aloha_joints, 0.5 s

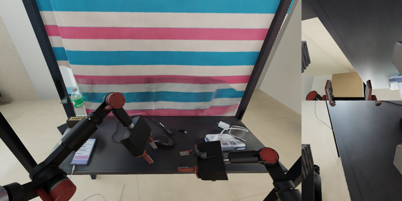R joints 124 -70 -102 -83 83 80 -58, 474 -129 65, 23 88 -42, 97 -26 -1, 70. L joints -140 -110 122 -63 -44 97 -124, 512 -5 66, -14 -54 -83, 97 -26 0, 70. Torso joints 397. Base. Camera 100 0 591, 85 0 -53, 0 -100 0
[-2.443, -1.918, 2.126, -1.100, -0.773, 1.688, -2.171, 1.00, 2.172, -1.221, -1.780, -1.441, 1.443, 1.393, -1.016, 1.00, 0.397, 0.000, 0.000, 0.000]

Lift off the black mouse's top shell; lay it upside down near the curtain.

[-2.443, -1.918, 2.126, -1.100, -0.773, 1.688, -2.170, 1.00, 2.172, -1.221, -1.780, -1.441, 1.443, 1.393, -1.016, 1.00, 0.397, 0.024, 0.006, -0.010]
